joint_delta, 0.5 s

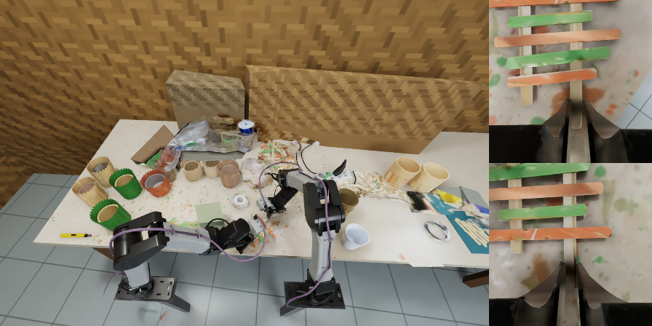R joints 13 120 79 -66 -39 -116, 299 -158 27, -36 56 -75, 84 54 0, 10. L joints -66 104 47 14 -5 -5, 186 -70 26, 39 -63 -68, -85 -52 0, 10. Camera -126 -51 903, 65 1 -76, 3 -100 1

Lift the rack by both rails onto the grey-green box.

R500495503495500500490 L502493498495503499490
